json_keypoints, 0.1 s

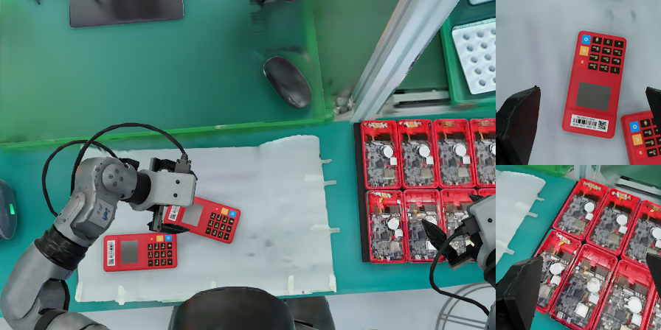R 187 -320 146, 69 30 -66, 39 -92 -1, 79. L 238 85 81, -12 -61 -79, -98 19 1, 80. Camera 98 -5 939, 22 -1 -97, -7 -100 0
{"right": {"points": [104.1, -356.8, 224.9, 167.1, -274.8, 146.4, 206.3, -366.1, 145.3]}, "left": {"points": [253.1, 157.6, 175.0, 189.2, 94.2, 81.3, 287.2, 75.6, 80.1]}}

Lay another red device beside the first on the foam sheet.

{"right": {"points": [104.1, -356.8, 225.0, 167.1, -274.6, 146.5, 206.4, -366.3, 145.4]}, "left": {"points": [253.4, 145.3, 173.7, 186.0, 96.1, 74.1, 281.3, 66.5, 74.2]}}
